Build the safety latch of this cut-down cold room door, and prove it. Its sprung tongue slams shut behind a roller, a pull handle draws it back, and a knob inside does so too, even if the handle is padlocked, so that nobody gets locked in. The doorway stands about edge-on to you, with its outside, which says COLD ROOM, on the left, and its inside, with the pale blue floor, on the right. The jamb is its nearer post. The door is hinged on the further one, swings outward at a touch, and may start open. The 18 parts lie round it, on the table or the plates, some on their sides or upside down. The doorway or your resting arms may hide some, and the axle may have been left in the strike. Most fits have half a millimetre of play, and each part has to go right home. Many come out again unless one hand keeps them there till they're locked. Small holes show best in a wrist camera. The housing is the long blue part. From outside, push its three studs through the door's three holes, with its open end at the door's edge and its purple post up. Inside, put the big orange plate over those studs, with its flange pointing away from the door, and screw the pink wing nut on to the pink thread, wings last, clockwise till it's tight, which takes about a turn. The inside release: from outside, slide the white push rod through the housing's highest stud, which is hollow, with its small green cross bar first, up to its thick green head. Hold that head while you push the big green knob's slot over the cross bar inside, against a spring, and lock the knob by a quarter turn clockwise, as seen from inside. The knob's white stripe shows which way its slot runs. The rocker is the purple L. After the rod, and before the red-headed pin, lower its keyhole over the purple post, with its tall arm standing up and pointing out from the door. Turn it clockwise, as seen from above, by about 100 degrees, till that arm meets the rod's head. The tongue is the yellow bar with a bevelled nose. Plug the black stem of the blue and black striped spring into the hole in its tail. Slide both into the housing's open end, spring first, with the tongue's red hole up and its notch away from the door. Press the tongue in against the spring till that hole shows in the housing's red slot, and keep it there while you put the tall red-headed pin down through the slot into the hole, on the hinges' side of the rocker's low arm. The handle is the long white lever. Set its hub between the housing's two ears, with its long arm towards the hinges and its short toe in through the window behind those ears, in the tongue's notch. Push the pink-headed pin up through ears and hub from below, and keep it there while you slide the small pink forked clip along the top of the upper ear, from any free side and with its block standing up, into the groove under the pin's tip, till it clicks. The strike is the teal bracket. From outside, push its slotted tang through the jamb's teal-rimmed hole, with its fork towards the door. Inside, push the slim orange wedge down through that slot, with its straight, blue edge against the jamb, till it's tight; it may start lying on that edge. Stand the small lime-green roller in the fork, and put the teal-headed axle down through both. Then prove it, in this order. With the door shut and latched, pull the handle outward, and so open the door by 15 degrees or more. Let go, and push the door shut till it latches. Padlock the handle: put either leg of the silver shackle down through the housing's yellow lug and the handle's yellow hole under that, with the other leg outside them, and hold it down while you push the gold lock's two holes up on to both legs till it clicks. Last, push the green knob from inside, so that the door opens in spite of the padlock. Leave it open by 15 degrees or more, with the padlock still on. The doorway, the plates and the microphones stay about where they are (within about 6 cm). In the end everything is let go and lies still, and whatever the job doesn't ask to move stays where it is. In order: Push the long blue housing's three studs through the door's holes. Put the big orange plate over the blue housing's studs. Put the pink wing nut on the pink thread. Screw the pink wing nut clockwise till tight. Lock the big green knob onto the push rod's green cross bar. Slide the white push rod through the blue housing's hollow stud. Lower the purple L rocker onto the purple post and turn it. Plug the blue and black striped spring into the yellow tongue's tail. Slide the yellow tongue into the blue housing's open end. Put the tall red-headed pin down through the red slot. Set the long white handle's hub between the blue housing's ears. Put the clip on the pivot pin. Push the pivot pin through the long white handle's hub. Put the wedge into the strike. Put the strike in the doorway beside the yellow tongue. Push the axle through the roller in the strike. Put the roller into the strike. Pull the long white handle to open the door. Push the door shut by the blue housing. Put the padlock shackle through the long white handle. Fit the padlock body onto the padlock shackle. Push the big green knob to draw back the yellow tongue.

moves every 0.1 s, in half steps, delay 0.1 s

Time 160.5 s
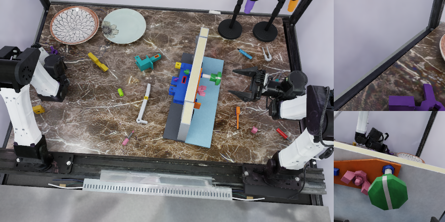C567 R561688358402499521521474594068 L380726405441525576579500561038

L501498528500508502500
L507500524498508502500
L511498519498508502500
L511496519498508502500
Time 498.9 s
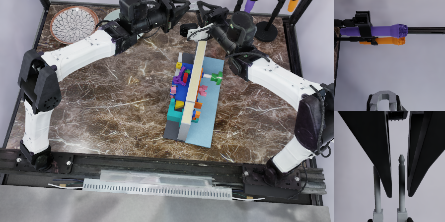C567 R530652405446504584505400508027 L525649403586507551506400504013

R500494498 L500490500
R500494498 L500490500
R500496498 L498492500
L498494500
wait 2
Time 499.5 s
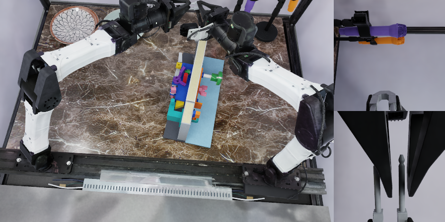C567 R530651405446504584505400508027 L525649402586507551506400504013

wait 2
L498500500498500500526
L498500500500500500526
L498504500498500500517
R502496502 L500520502
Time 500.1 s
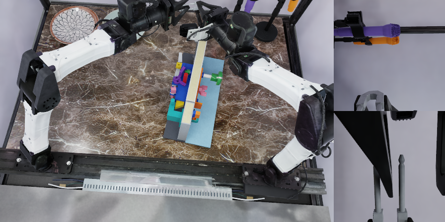C567 R530651405446504584505400508027 L525646402586504551504400501038

R502498502 L502520502
R502498502 L502520502
R502496502 L486512497498502500500
R502496502 L470504491
R502496502 L459504482
R508492506504504502490 L455502476
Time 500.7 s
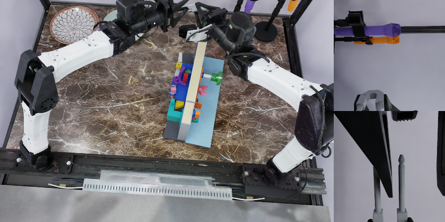C567 R528652404444505583504401509027 L523646401586504551504400501038

R519490511506508504490 L455502478
R523492515504510502490 L459502484498500502500
R523492513504510502490 L465500488
R519494511504508502490 L474500495
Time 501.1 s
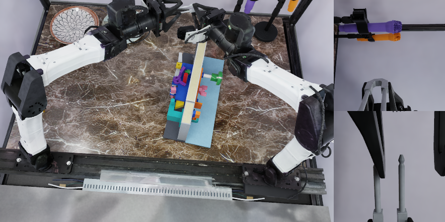C567 R527652403442505582505400509027 L518647397586505551504400502038

R516494509504508502490 L476500497
R514494509504508502490 L474498499
R504538510490504493490 L472450501509498490500
R491596516475500483490 L472398501521498477500
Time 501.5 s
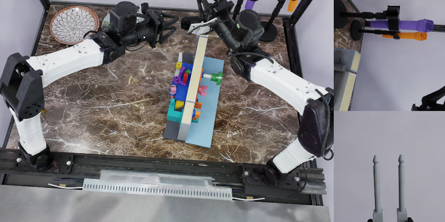C567 R530636402446486583515401493027 L515662395585522549517403515039

R487622521467500478490 L472374499527498473500
R487620521467500478490 L476362499529500471500
R489612517469498480490 L478350499532500468500
R492590508475498483490 L482338501534500466500
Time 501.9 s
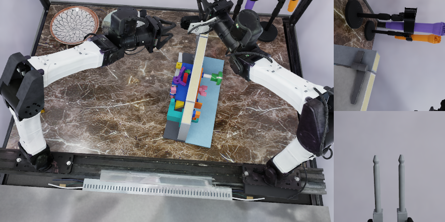C567 R529640404446490583513401496027 L514668394583528548521404519039

R496562502481498487490 L482338501534500466500
R498536498490498491490 L484338501534500466500
R498516498494498494490 L484340501534500466500
R500508498 L486346501534500466500
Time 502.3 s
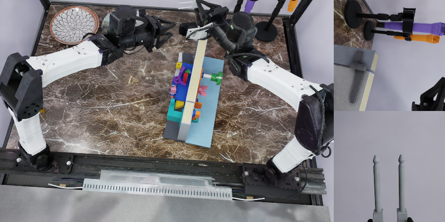C567 R529649404446501584507400505027 L513666394584526548520404518039

L494366500531500470500
L500402502525500477500
R498494498 L506438504517500483500
R498494498 L506468504511500489500
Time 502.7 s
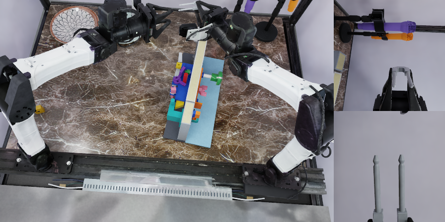C567 R529651405446503584506400507027 L511651394585513550510401508039

R498494498 L504484504506500494500
R498494498 L504494504
R498494498 L504500502
R498494498 L504506502
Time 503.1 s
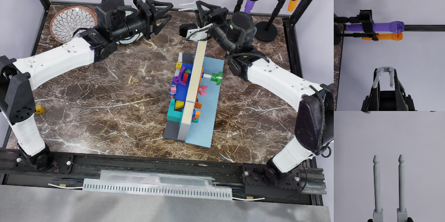C567 R529651405446503584506400507027 L511647394586507551506400504039

R498494498 L502512502
R498494498 L502512502
R500494498 L502512502
R500494498 L502512502
R500494498 L502512502
R500494500 L502512502
R500494500 L502512502
R500494500 L502510502
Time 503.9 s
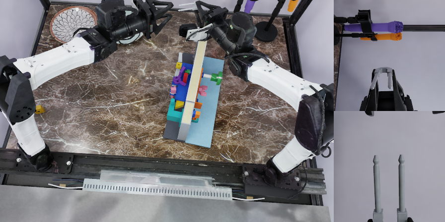C567 R529651404445503584506400507027 L511647394586507551505400504039

R500494500 L502506500
R500494500
R500494500
R500494500
